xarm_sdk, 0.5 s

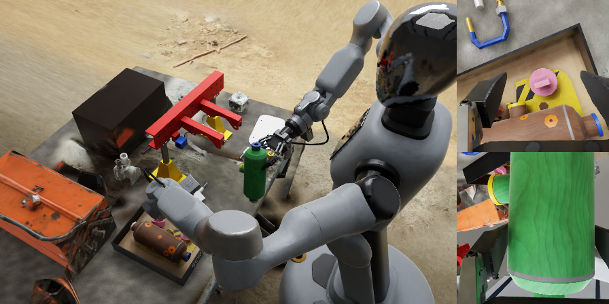R 356 23 207, 32 90 -28, -88 40 27, 76. L 461 271 114, 3 -36 -93, -94 30 -15, 76. Camera 40 778 1189, 32 -58 -75, -87 -49 1
right.set_servo_cartesian([355.9, 23.5, 207.4, 135.9, 67.0, -156.0])
right.set_gripper_position(656)
left.set_servo_cartesian([460.7, 270.6, 113.8, -171.0, -19.4, -110.7])
left.set_gripper_position(654)

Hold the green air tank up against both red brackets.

right.set_servo_cartesian([356.0, 23.5, 207.6, 136.1, 66.9, -155.9])
right.set_gripper_position(304)
left.set_servo_cartesian([420.0, 209.2, 141.5, -150.6, -8.4, -161.8])
left.set_gripper_position(745)
